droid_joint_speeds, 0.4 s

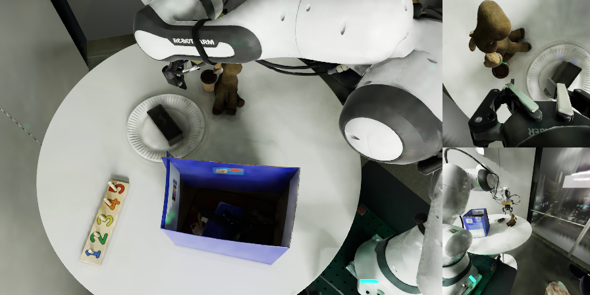R joints 10 32 -1 -81 -5 108 -11, 681 84 130, -9 -10 -99, -36 93 -6, 68. Camera 210 384 805, 34 -30 -89, -66 -76 1

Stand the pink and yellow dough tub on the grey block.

[-0.15, 0.22, 0.02, 0.41, -0.10, -0.30, -0.63, 0.23]
